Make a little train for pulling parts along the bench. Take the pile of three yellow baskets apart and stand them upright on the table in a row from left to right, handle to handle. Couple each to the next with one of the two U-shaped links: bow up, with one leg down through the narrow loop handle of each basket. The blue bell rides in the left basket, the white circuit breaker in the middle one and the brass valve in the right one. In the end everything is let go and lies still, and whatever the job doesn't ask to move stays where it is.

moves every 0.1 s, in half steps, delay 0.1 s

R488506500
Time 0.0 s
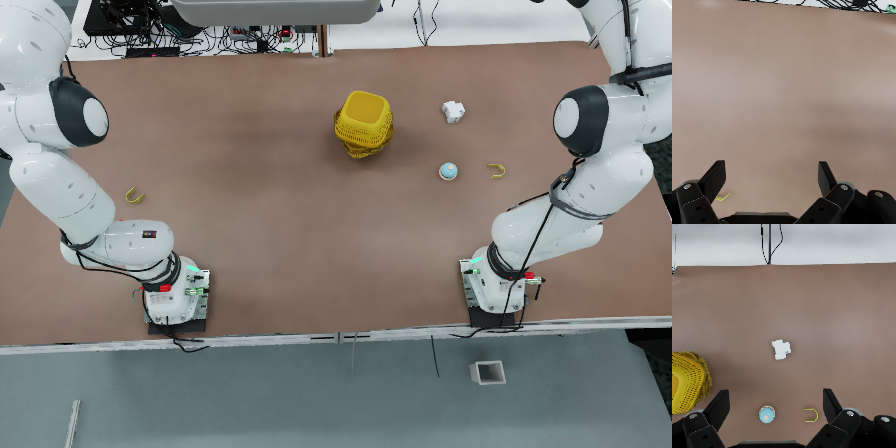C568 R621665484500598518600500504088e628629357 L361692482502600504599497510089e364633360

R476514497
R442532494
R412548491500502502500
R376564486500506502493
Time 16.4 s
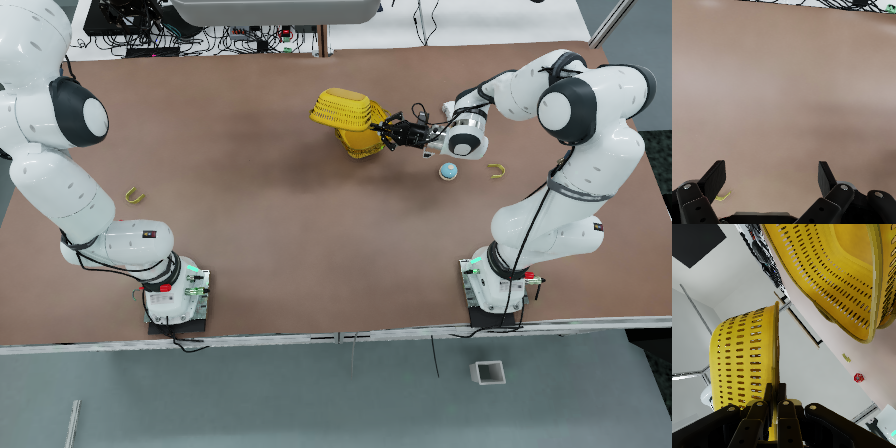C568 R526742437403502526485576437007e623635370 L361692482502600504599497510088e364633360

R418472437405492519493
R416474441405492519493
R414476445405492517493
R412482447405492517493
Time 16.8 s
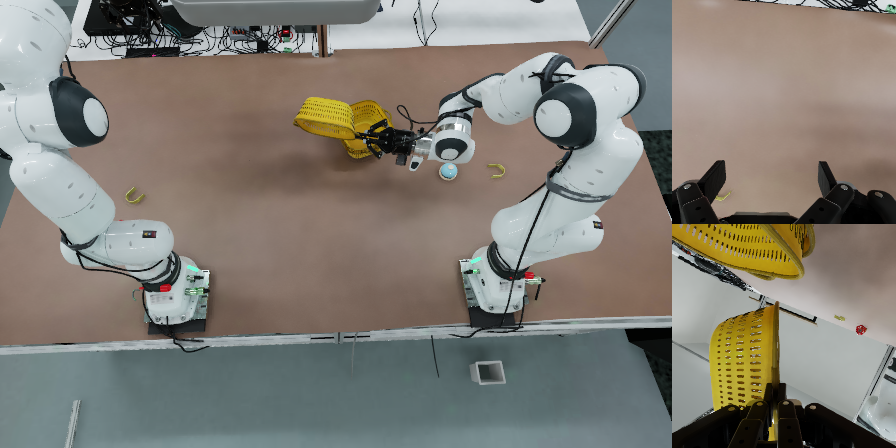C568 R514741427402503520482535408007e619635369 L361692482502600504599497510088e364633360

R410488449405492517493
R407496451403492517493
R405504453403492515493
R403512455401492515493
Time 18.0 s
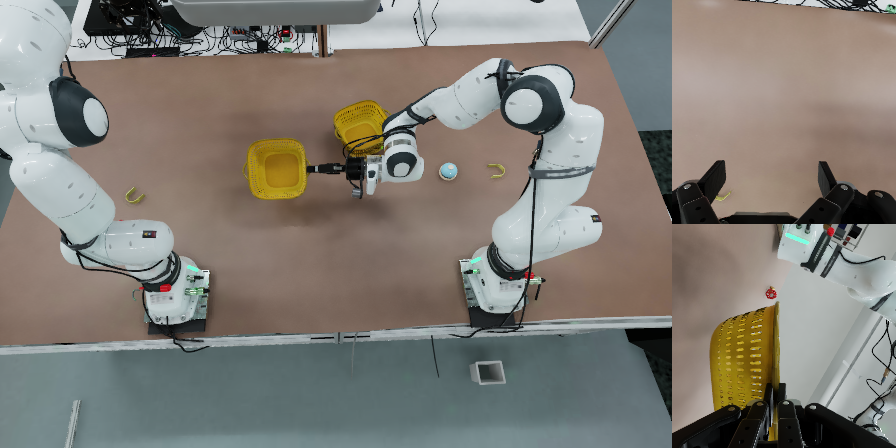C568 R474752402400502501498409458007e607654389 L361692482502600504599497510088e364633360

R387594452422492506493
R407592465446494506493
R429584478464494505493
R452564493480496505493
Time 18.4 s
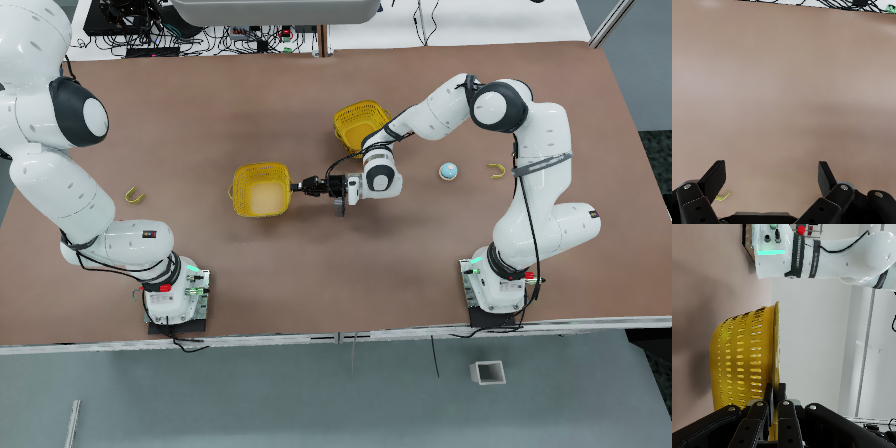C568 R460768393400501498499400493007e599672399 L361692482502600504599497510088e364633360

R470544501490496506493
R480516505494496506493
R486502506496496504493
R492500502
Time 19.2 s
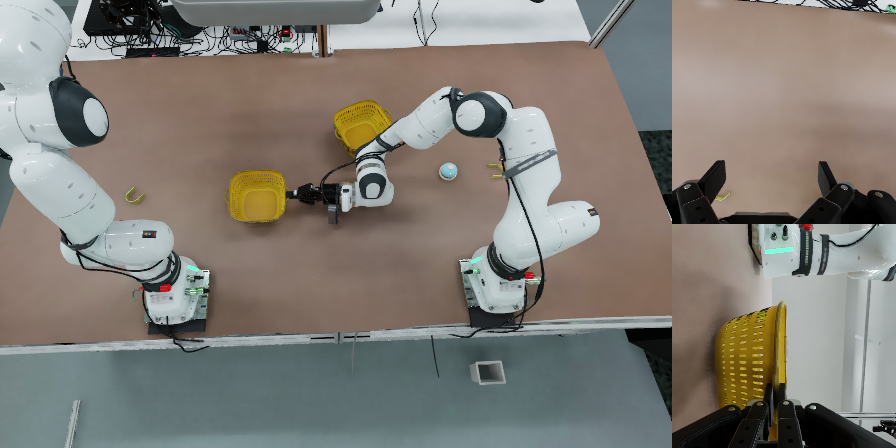C568 R456777393400499498501400498007e594684402 L361692482502600504599497510088e364633360

R494498498
R494498498
R496498498
R496498498496496500519
R496498498496496500519
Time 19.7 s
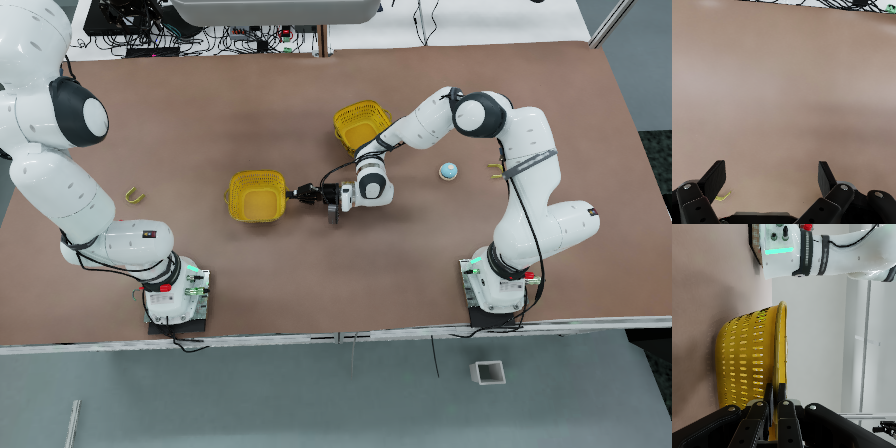C568 R456777393400499498501400498007e594684402 L361692482502600504599497510088e364633360

R496498498496496500519
R492492498496496502510
R490484498
R492484498
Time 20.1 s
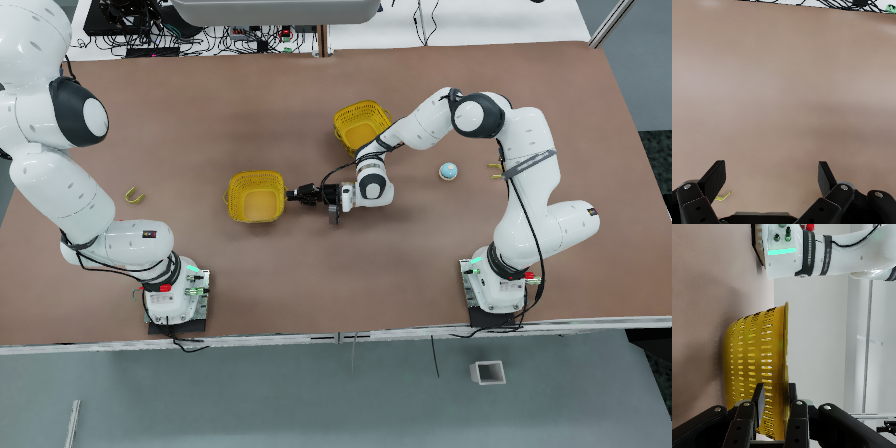C568 R456779393400500497501400499026e594685402 L361692482502600504599497510088e364633360

R494486498
R498490498
R500492498
R502494498
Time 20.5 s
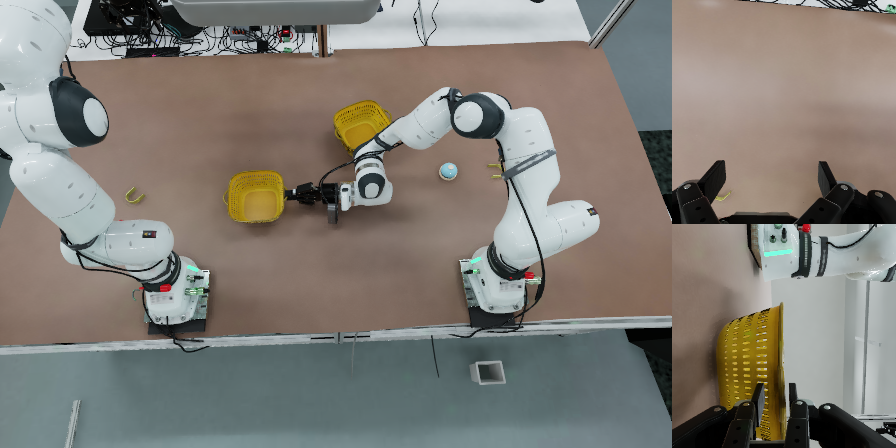C568 R455778393400499496501400500026e594685402 L361692482502600504599497510088e364633360

R502494498
R518494501
R536494501
R576490510508500496500
R616486518518500495500
R631476526544502489500
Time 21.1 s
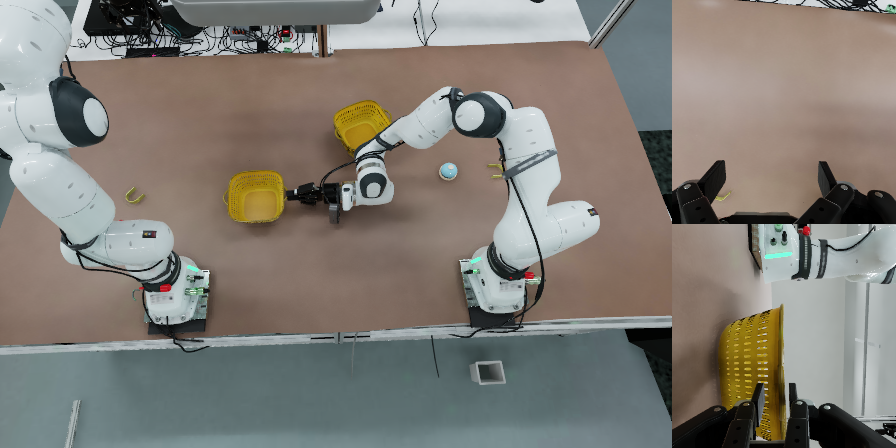C568 R458778393400499495501400499026e595683402 L361692482502600504599497510088e364633360

R633466530571502484500
R619458526589498479500
R603454519599494475500
R588456517605490471500
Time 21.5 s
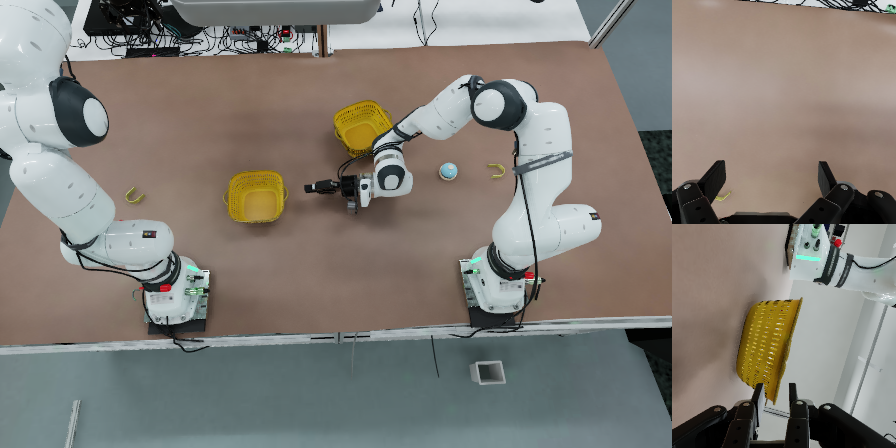C568 R474776399400507496495406467026e604672401 L361692482502600504599497510088e364633360

R579458518607490471500
R573460518607486471500
R569464518605484471500
R565466518605480471500
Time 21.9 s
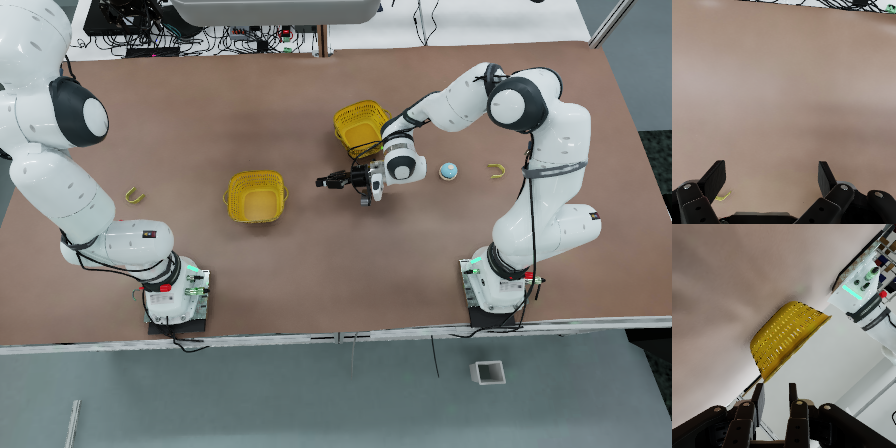C568 R484772403403522496489437423026e605656390 L361692482502600504599497510088e364633360

R561466520603478471500
R559466520603474471500
R557464518601470471500
R557464518599466471500
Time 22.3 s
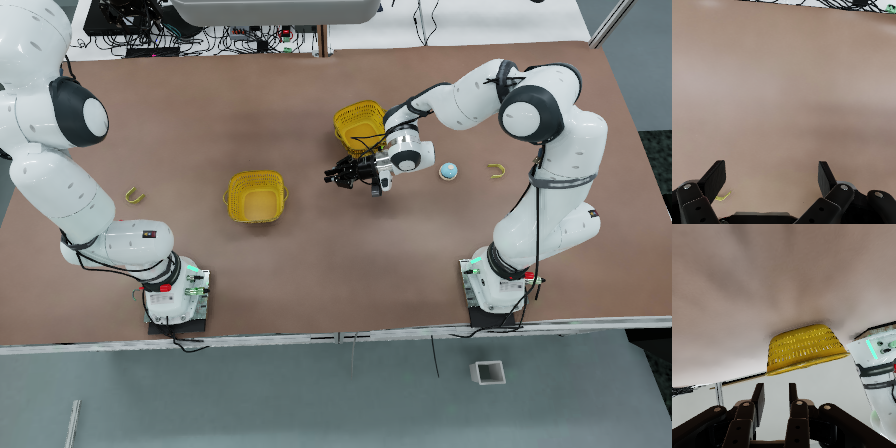C568 R491768406407538499495485401026e605644378 L361692482502600504599497510088e364633360

R558466516597460471500
R556468514595454471500
R556470514593452471500
R554472514591448471500
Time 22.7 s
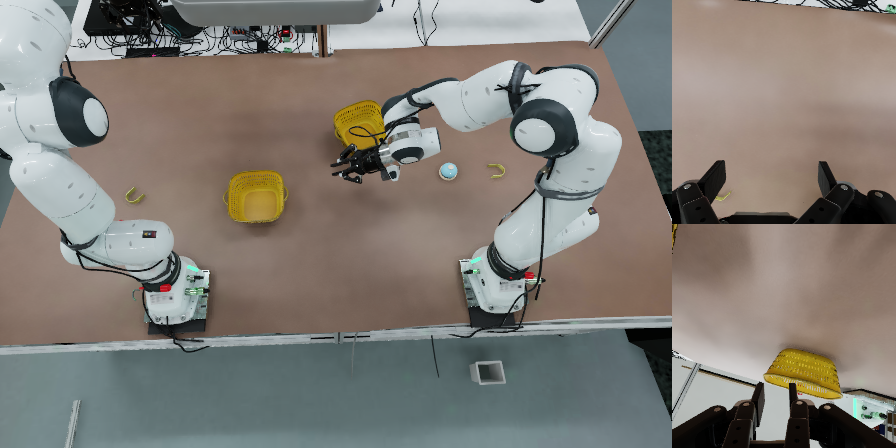C568 R497764410414552502517533407026e605638367 L361692482502600504599497510088e364633360

R554472512589446469500
R554474512585442469500
R552474512583438467500
R552474512581436467500
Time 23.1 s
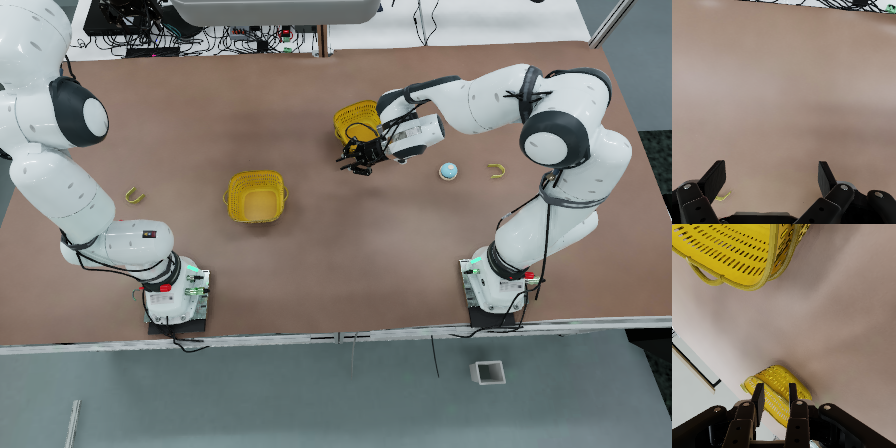C568 R503761414423564506548563439026e607634360 L361692482502600504599497510088e364633360

R552476512579434466500
R552478510575430466500
R554480508571428464500
R556482508567426462500
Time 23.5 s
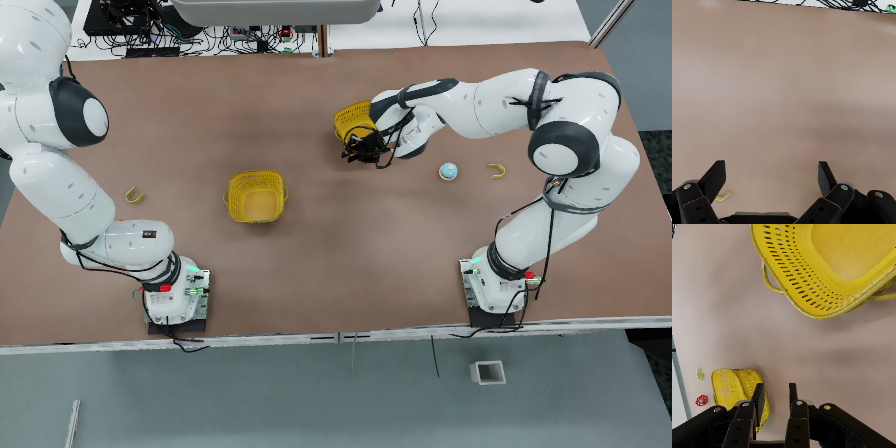C568 R508757418434574509573567487026e608632354 L361692482502600504599497510088e364633360

R556484508565424462500
R558486506561420462500
R560488506557418460500
R562490508553418460500
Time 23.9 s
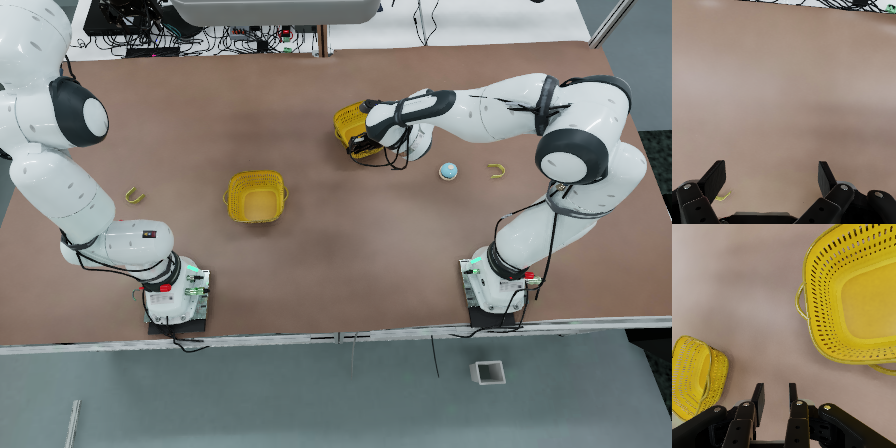C568 R513754422445583513580547539026e610630350 L361692482502600504599497510088e364633360

R562492508551418458500
R564494506547416457500
R566496506543414455500
R570498508537412453505
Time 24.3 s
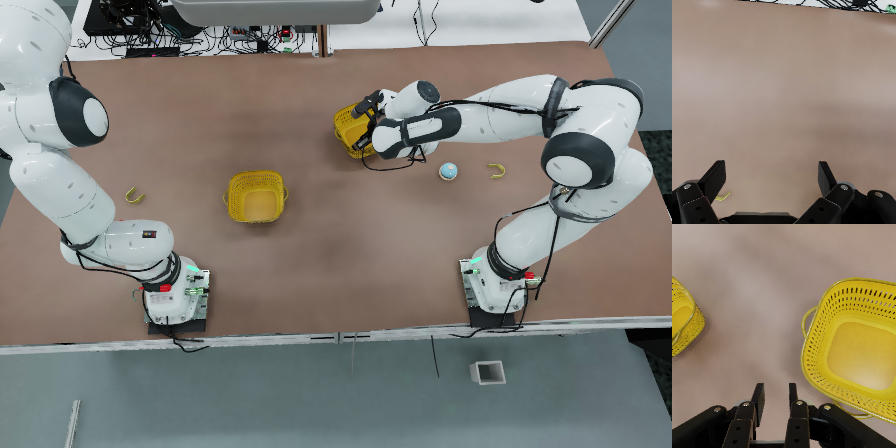C568 R517751426457589518561514578026e612629347 L361692482502600504599497510088e364633360

R574498512534410449505
R578500516530410449505
R575500522528410447500
R573502526522412449500
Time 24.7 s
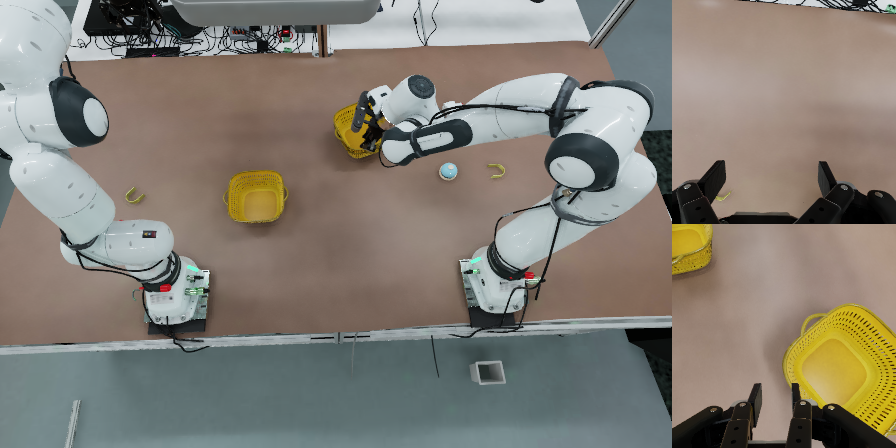C568 R524750428470593521519485597031e614628346 L361692482502600504599497510088e364633360

R571506530520414449500
R569514532513428454500
R567524534509438460500
R557532528501460470500
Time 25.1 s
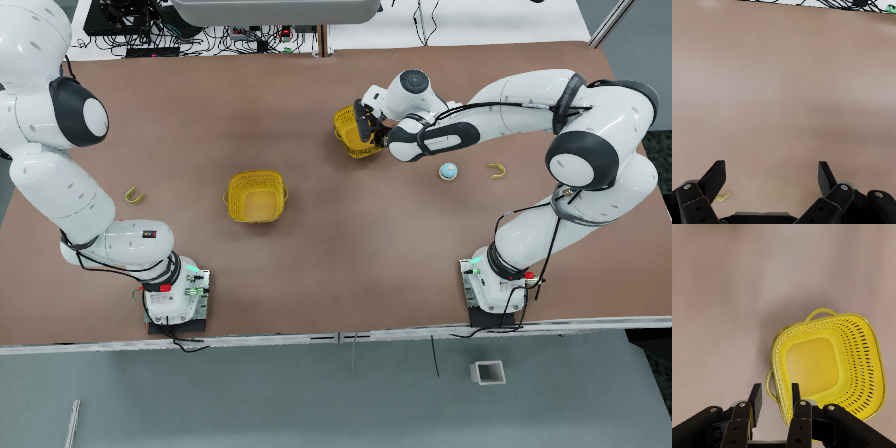C568 R530750433482595524474472592031e615628346 L361692482502600504599497510088e364633360

R545540523497476480500
R534538515494486486500
R526532511492492490500
R522524509494494492500
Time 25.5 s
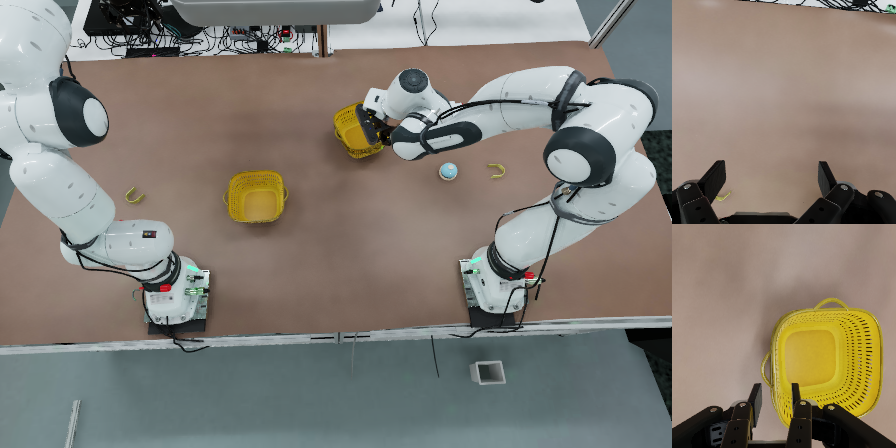C568 R534752435487596525461472588031e615628348 L361692482502600504599497510088e364633360

R520520507494496492500
R520518507494496492500
R522518507494496494500
R520516507494496494500
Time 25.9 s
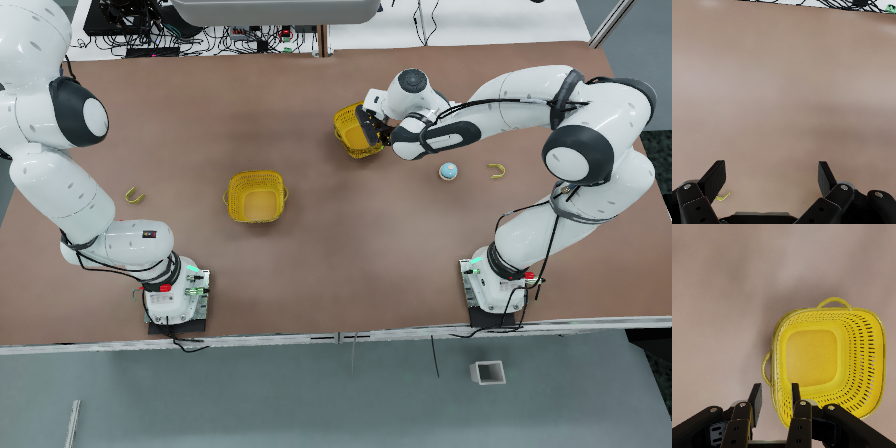C568 R535753435488596524460473587031e614629349 L361692482502600504599497510088e364633360

R514512504496498496500
R504506500
hold
R498498496
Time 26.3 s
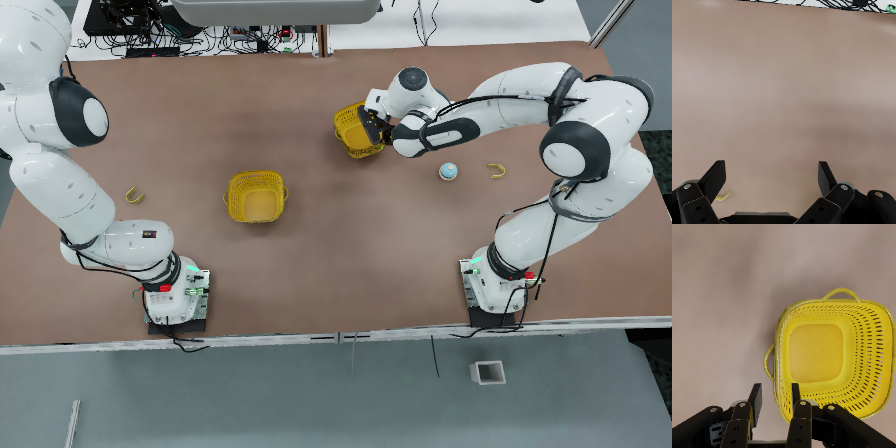C568 R537755437489597522458476587031e614629350 L361692482502600504599497510088e364633360

R498498496
R498498496
R498498496
R498498496
R498498496
R498498496
R500498496
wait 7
R500512500
R498528504
R494560510
R487594518500504500500
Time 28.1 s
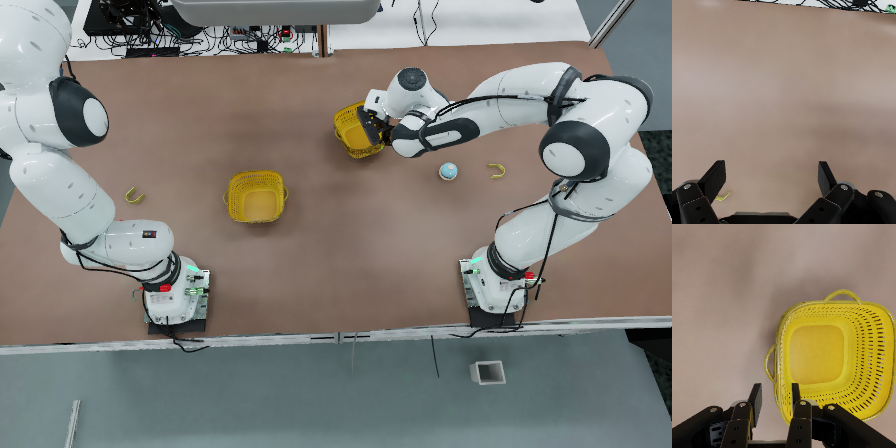C568 R537756436490597522457476587031e613630352 L361692482502600504599497510088e364633360

R483608523
R481610525
R479588525
R479562525
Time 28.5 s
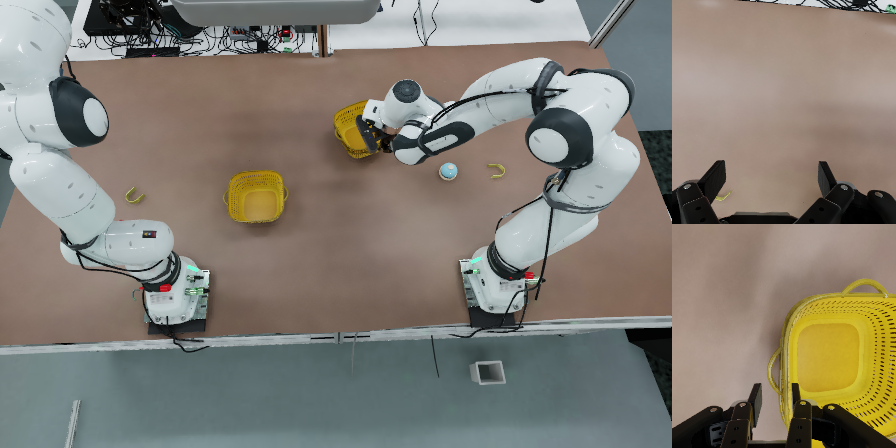C568 R537768437491597521458477588031e611633359 L361692482502600504599497510088e364633360

R479536521
R481518517
R486510514
R488508512
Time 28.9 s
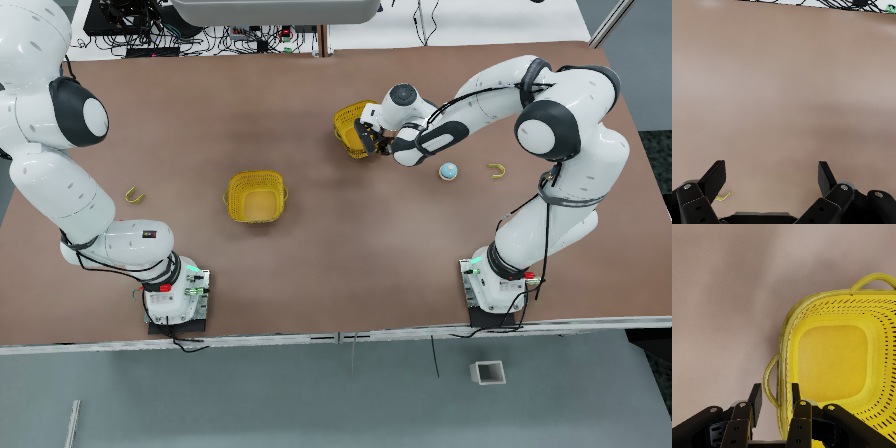C568 R536773438491597521458478588031e609635365 L361692482502600504599497510088e364633360

R490510512
R492510512
R492512510
R492512508
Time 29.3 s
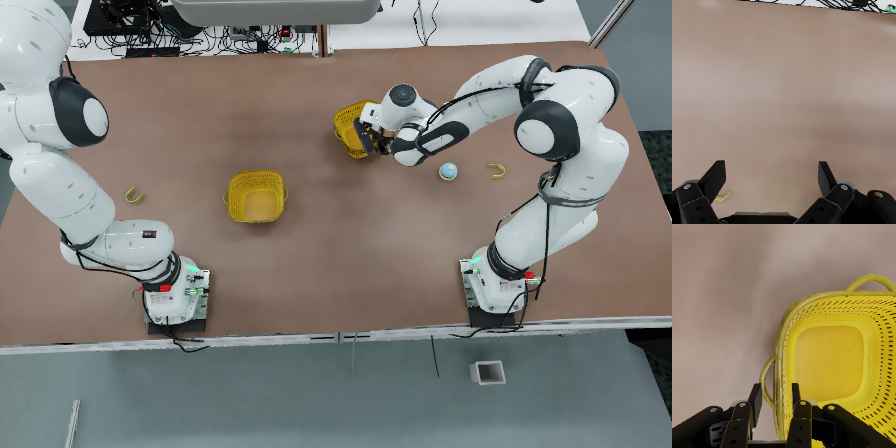C568 R536773439490597522459476588031e608636365 L361692482502600504599497510088e364633360

R494508504
R496504502
hold
hold
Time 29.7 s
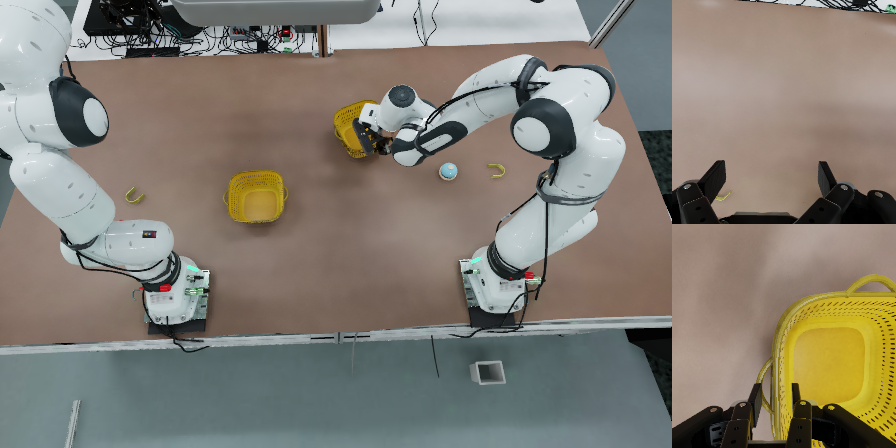C568 R535774440490597522459476588031e608636366 L361692482502600504599497510088e364633360

hold
hold
R502500498500500500469
R502500498500500500469
R502500498500500500469
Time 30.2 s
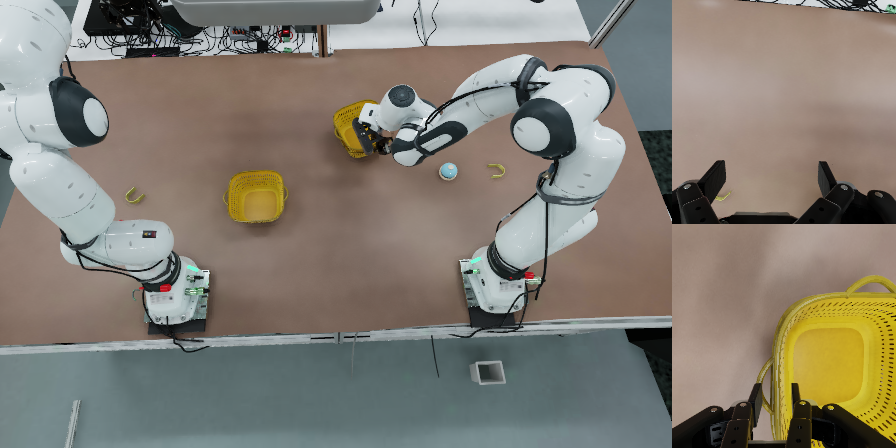C568 R534774440490597522459476588024e608636366 L361692482502600504599497510088e364633360

R502500498500500500484
R502500498500500500493
R502500498500500500493
R502500498500500500493
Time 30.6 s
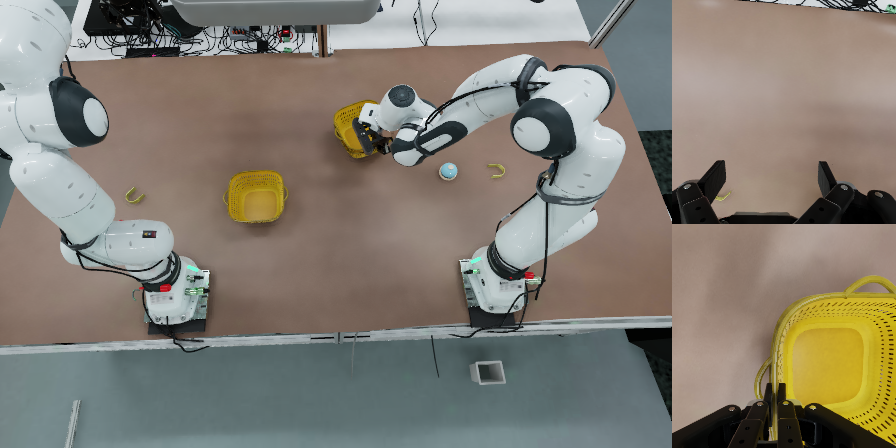C568 R534774440490597522459476588007e608636366 L361692482502600504599497510088e364633360

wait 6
R502492498
R502484498
R502458498
R502434498
R500398492
R500370486
R483354459498502498493
R466352435498504496493
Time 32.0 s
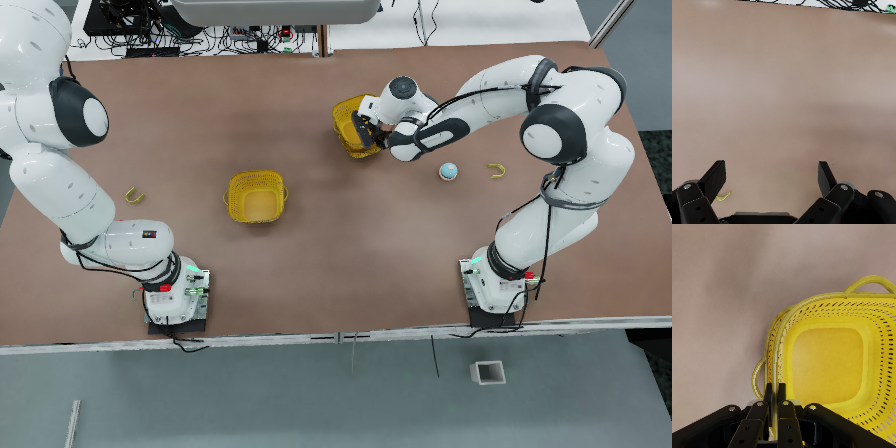C568 R533764440489597522461475589007e610633360 L361692482502600504599497510088e364633360

R441370402498510498493
R422390382498516498493
R410422363496524500493
R404446355494526500493
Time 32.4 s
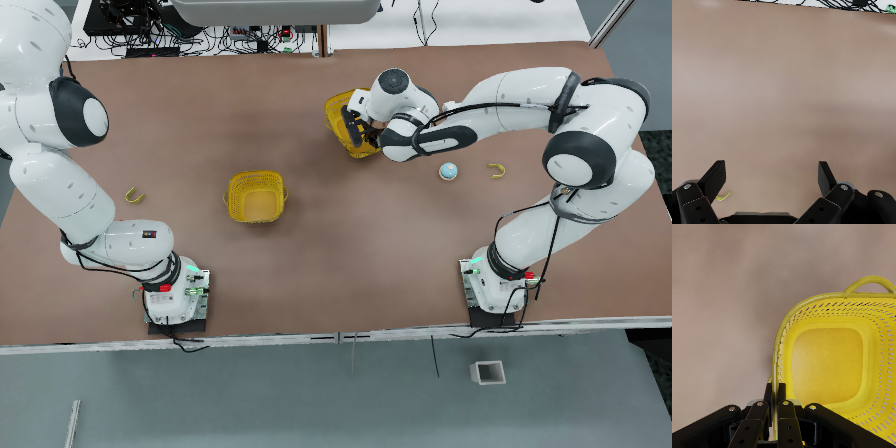C568 R524747427491597524466474590007e613629346 L361692482502600504599497510088e364633360

R411476353494528500493
R416496355496528498493
R426522362498528498493
R430542364498526498493
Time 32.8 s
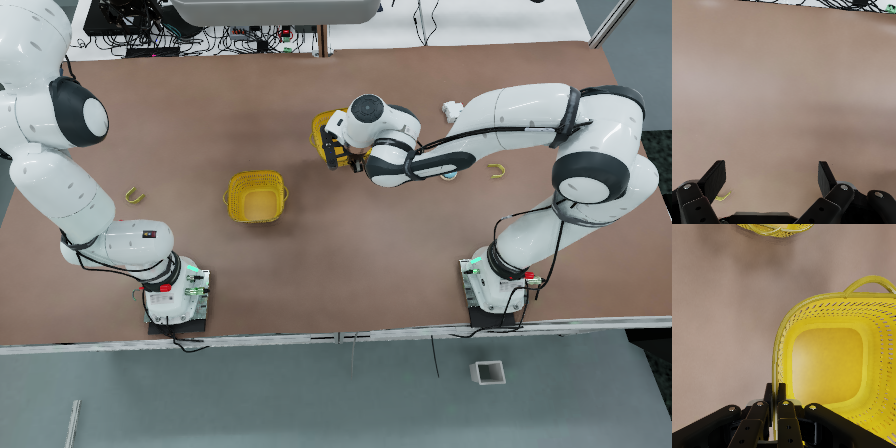C568 R510744403493597524480475595007e611628341 L361692482502600504599497510088e364633360

R434574372498524498493
R440596380496522498493
R445614398494516496493
R449622416494512498493
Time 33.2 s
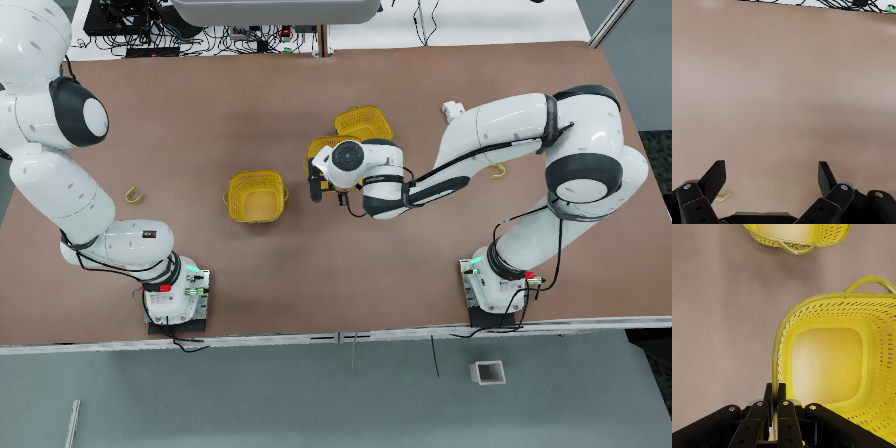C568 R503755382497596527492473596007e605630344 L361692482502600504599497510088e364633360

R452612444494508500493
R455602465494506500493
R464580485
R470562497
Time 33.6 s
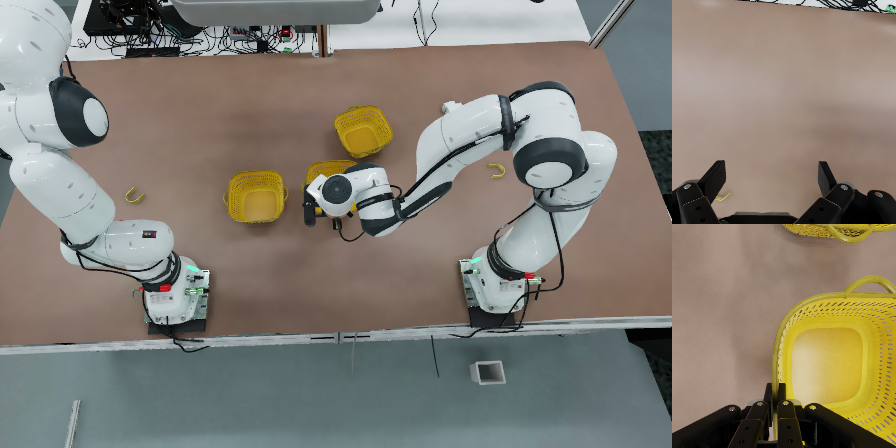C568 R499773372499597525496475597007e595636352 L361692482502600504599497510088e364633360

R474538503
R476522505
R478506503
R478496503
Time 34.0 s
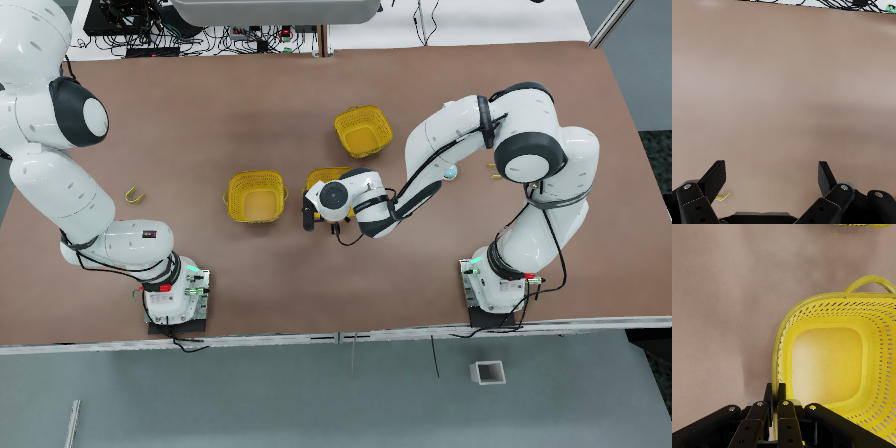C568 R498781371500597524496476597007e590640357 L361692482502600504599497510088e364633360

R480492503
R480492503
R482494503
R482494503
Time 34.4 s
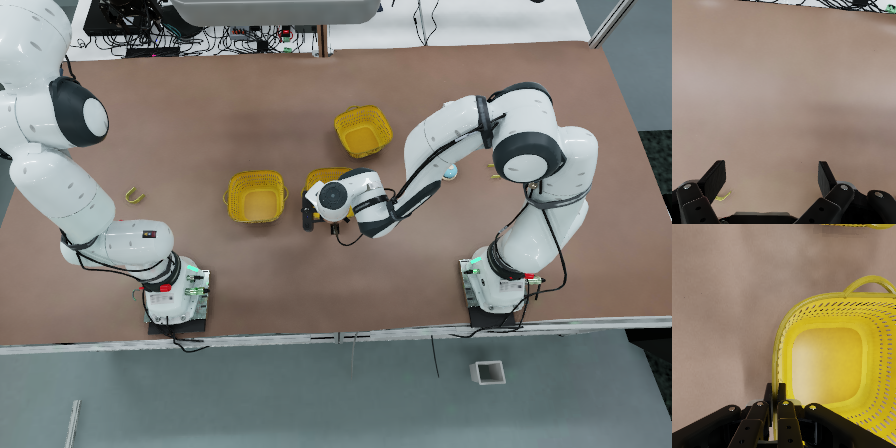C568 R498781372499597524496476597007e589641357 L361692482502600504599497510088e364633360

R486496502
R490498502
hold
hold
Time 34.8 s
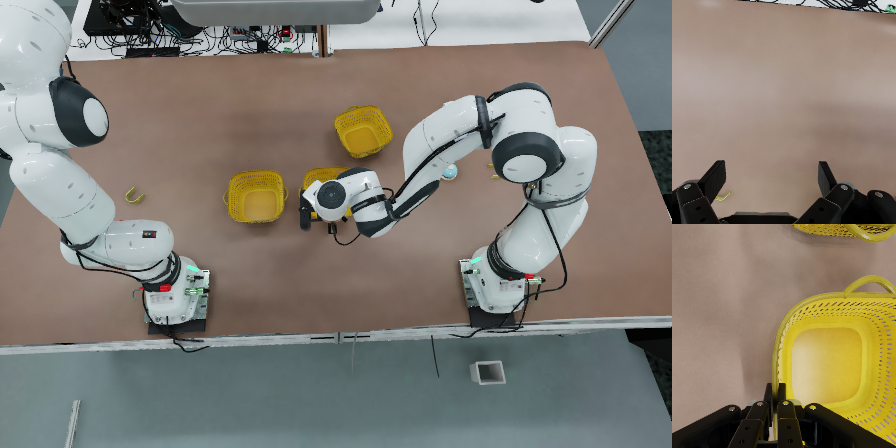C568 R495780372498597524496476597007e589641357 L361692482502600504599497510088e364633360

hold
R504500502
R504498502
hold
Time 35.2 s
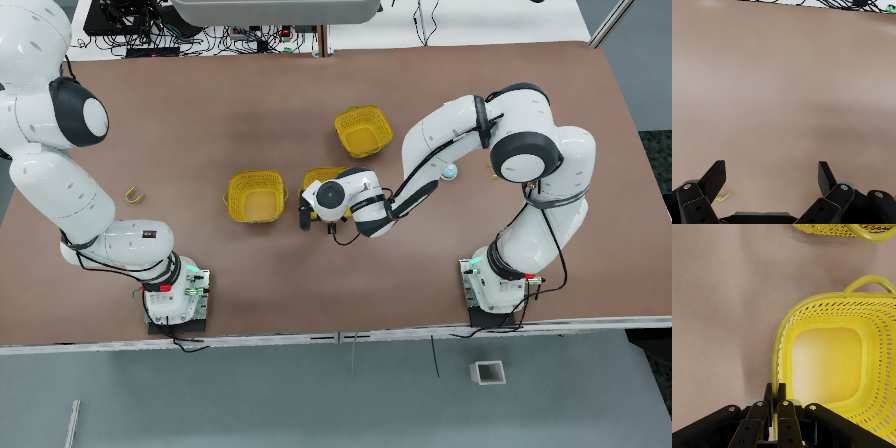C568 R495780372499597524497476597007e588641358 L361692482502600504599497510088e364633360

hold
hold
hold
R502498498500498500520 L496508494
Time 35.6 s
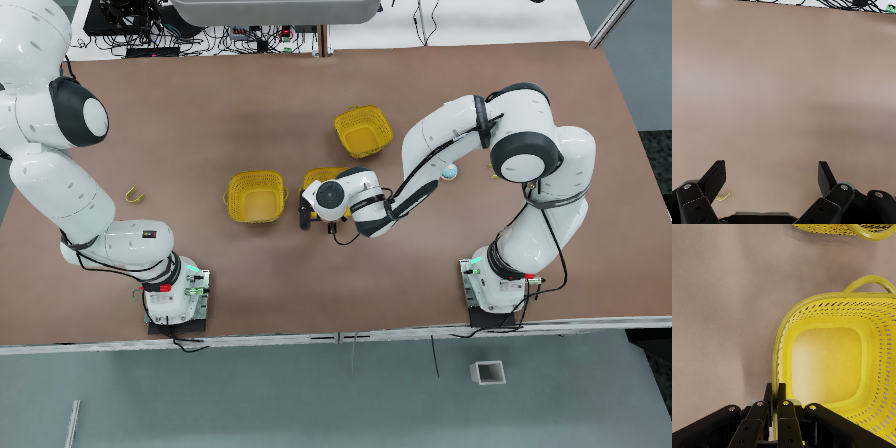C568 R496780372499597524497476597007e588641358 L361692482502600504599497510088e364633360

R502498498500498500520 L490514486
R502498498500498500520 L477538465500494498500
R502498500500498500510 L462556445502490498500
L445582416504474494500
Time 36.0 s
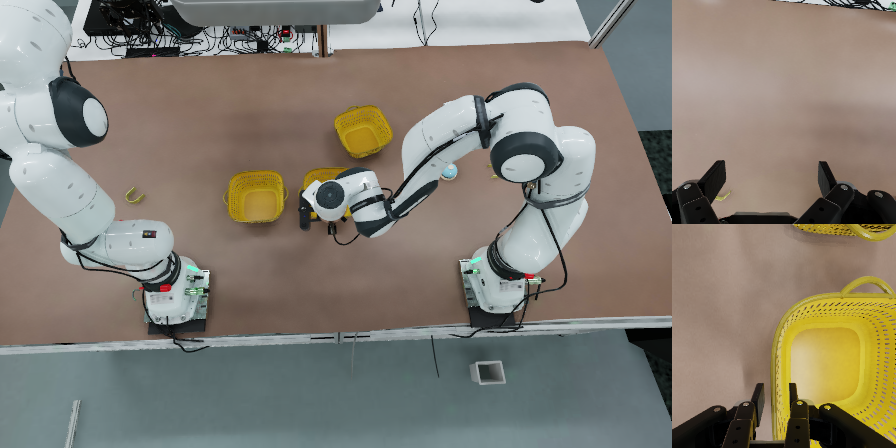C568 R495780372499597524496476597027e588641357 L359695482502600504599498511088e364633358

L433596392508462490500
R502484496 L430606376510444484500
R502470492 L430612366511430480500
R502434484 L434612364511418474500
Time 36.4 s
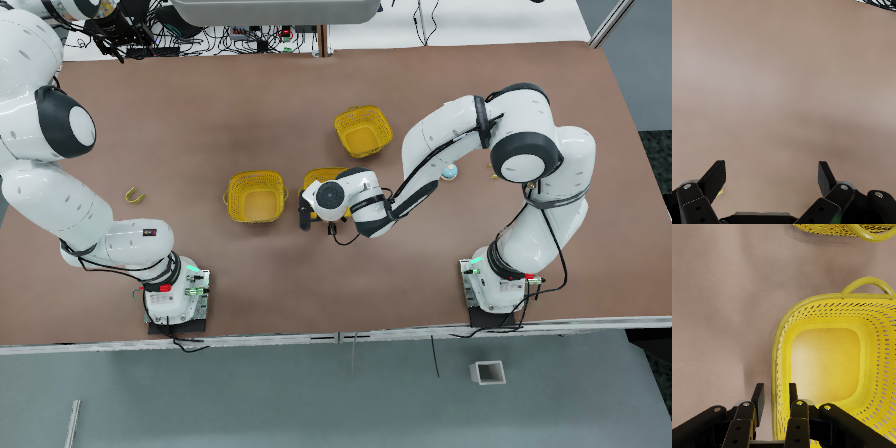C568 R495780372499597524496476597027e589641357 L348709471504600507595494530088e362629348

R507400478 L438610368511412472500
R518388495498504500500 L444604376511410470495
R532390515498506502500 L448598382509408468495
R556408564494518506500 L451590388507408466494
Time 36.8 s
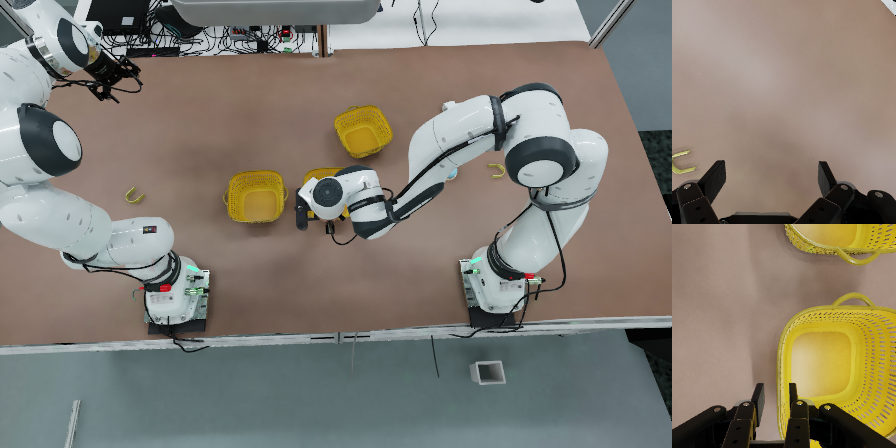C568 R494768369498597524495476597027e593637353 L336727455512598515572481567086e361626335

R579428603490528510500 L453584392505408466500
R594446637486540514500 L455580395503408464500
R595456653483548519500 L457578397501408464500
R593466659483554523500 L459576395499410462500
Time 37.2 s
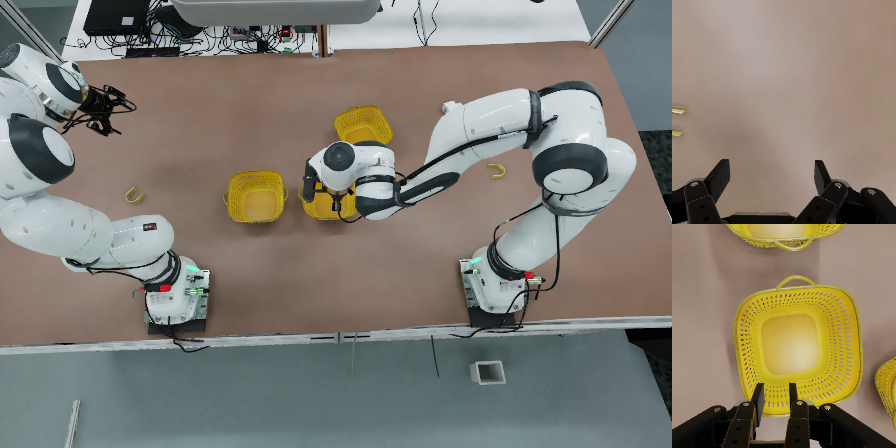C568 R502756384498598520510481598027e603631347 L327742440520595523531471591082e361626329

R591474659481558523500 L459574395497410460500
R589480655479560523500 L459574393495412456500
R585484653479562523500 L459574393495412456500
R583488655477562521500 L459578393491414454494
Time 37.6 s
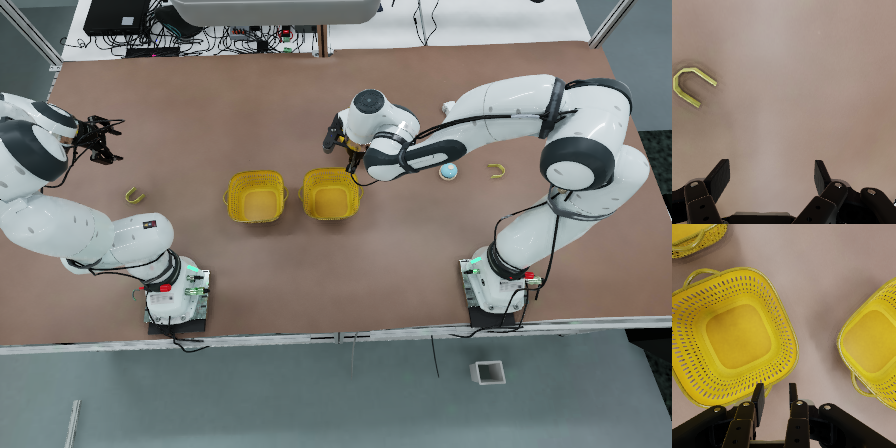C568 R516753409493599511540492591027e610630348 L319755424528591532482473594082e359626327

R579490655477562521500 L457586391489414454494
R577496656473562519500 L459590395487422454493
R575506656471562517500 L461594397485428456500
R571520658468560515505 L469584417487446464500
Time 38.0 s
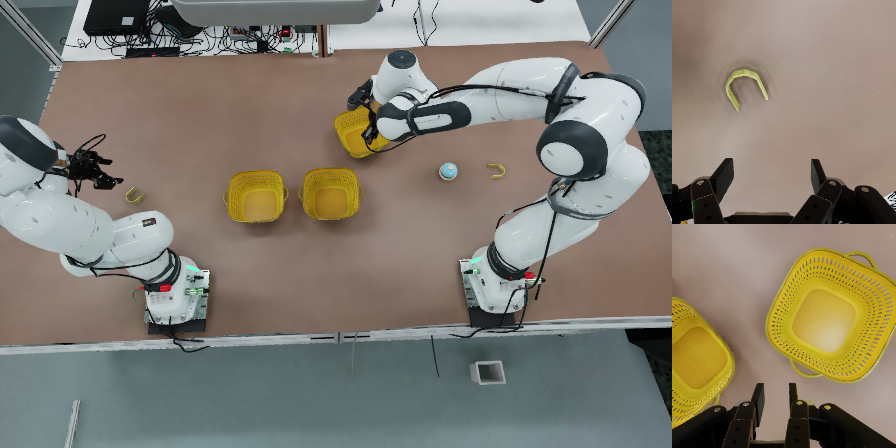C568 R531750433487599505567505574027e613630353 L313767408533585541440485579076e355626328

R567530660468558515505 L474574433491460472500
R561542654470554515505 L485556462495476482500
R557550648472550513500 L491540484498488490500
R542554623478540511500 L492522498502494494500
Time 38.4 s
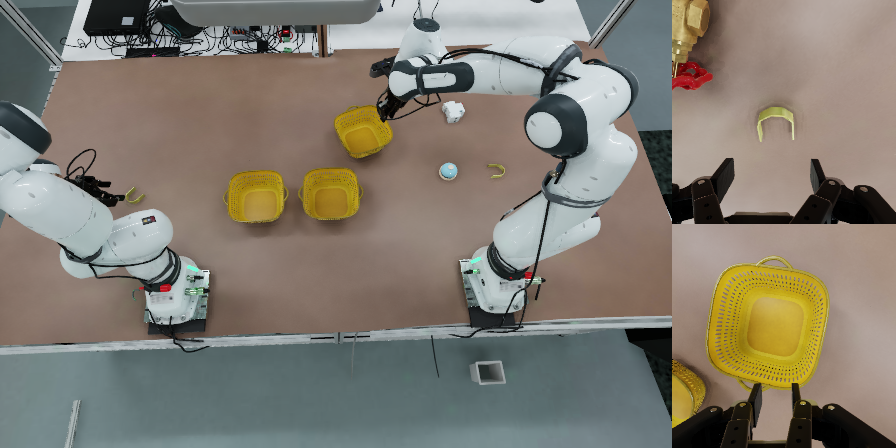C568 R545753455483598497583516553031e614635366 L310778397536583543424499565076e349628336

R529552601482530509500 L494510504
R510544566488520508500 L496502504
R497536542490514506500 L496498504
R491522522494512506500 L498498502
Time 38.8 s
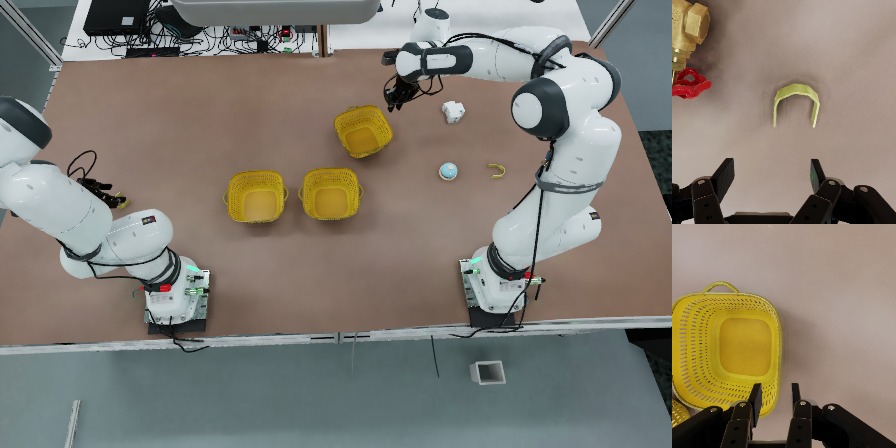C568 R552760469481598492588521542031e614642379 L309780397536583543423500564076e348629339

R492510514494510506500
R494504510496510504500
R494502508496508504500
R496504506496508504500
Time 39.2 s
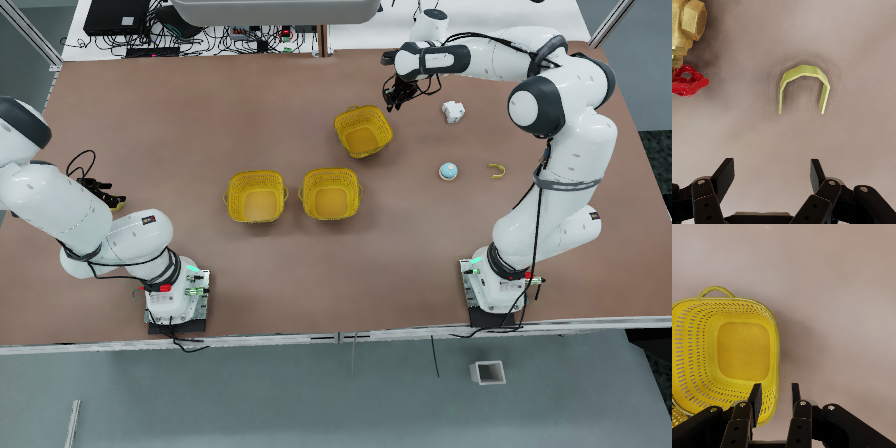C568 R551762471480598492589522541031e614644381 L309780397536582544423500564076e347629339

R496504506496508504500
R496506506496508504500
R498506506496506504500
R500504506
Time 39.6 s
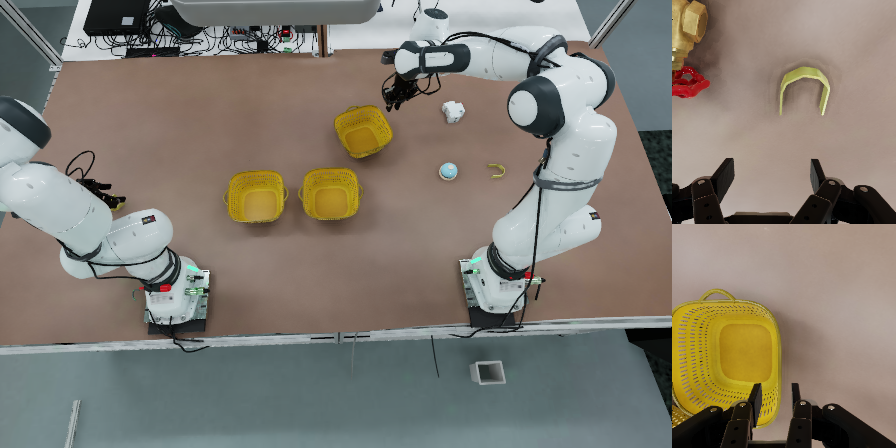C568 R550762471479597491590523538031e614644381 L309780397537582545423500564076e347629340

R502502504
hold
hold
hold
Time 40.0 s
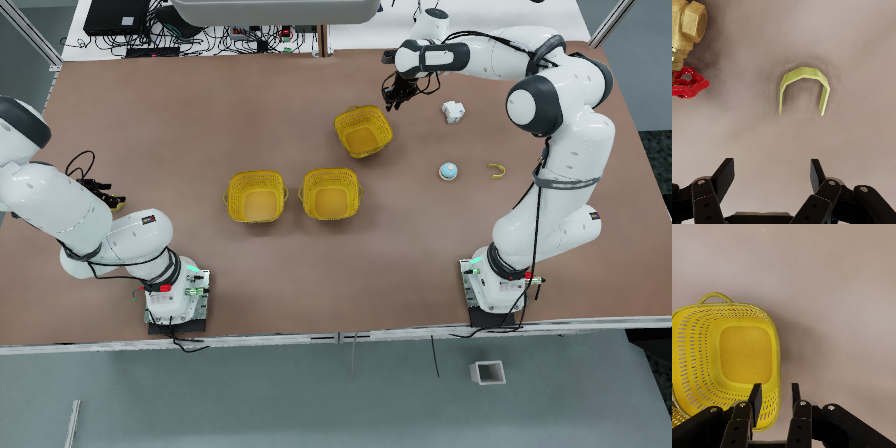C568 R550762472478597490590524536031e614645382 L309780397537582545423500564076e347629340

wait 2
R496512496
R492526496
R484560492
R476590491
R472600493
